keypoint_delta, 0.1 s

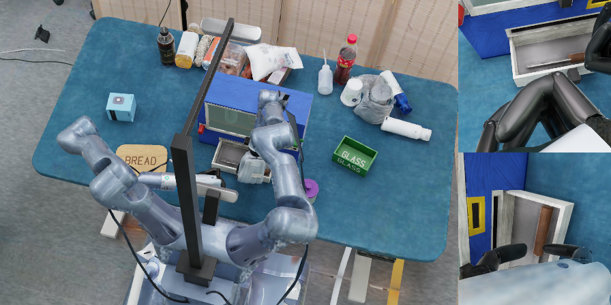R 85 1726 921, 12 83 54, -9 55 -83, 20, tips -1 96 114, -14 115 144, -20 78 90, -37 80 83, -54 81 72. L -46 1718 885, 29 66 69, 89 8 -45, 22, tips -1 96 119, 19 116 148, 19 79 82, 36 83 73, 54 83 67. Camera 1787, 0 87 49, 100 0 0

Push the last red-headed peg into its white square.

R501500502501495506499503494t500500499i500500500l500500500 L500500500505501497494500503t500500499i500499500r500500500
